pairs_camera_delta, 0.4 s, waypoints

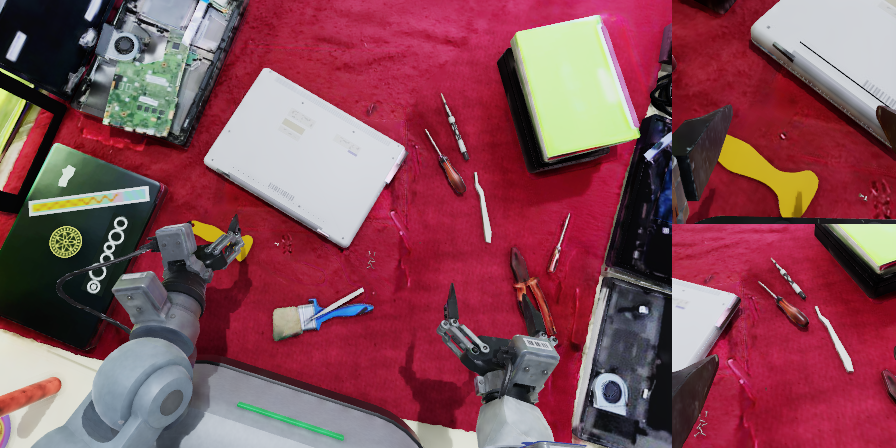R 215 92 517, 12 -74 66, 99 15 -2, 101. L -214 -6 632, -1 -62 78, 98 -14 -10, 84. Camera 758, 0 -11 -99

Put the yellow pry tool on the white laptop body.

L: position x=-1 y=+8 z=+24 rotation rx=-9.6 ry=+1.2 rz=-23.8 grip=+1
